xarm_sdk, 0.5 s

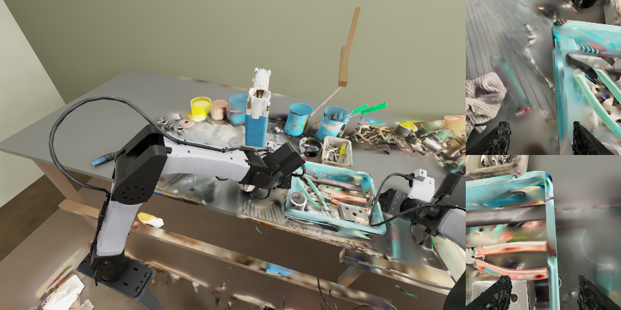R 430 -369 117, 71 21 -67, 9 -97 -21, 48. L 410 -43 117, 72 -11 -68, 3 -98 19, 46. Camera -87 -72 666, 67 26 -69, 36 -93 0
right.set_servo_cartesian([430.3, -369.4, 117.0, -162.3, -45.6, -7.3])
right.set_gripper_position(438)
left.set_servo_cartesian([409.7, -42.7, 116.9, 164.4, -44.8, 13.1])
left.set_gripper_position(413)

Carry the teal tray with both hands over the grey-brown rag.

right.set_servo_cartesian([436.7, -370.7, 113.4, -159.9, -46.9, -8.7])
right.set_gripper_position(432)
left.set_servo_cartesian([414.9, -62.7, 119.6, 162.2, -47.3, 19.0])
left.set_gripper_position(409)
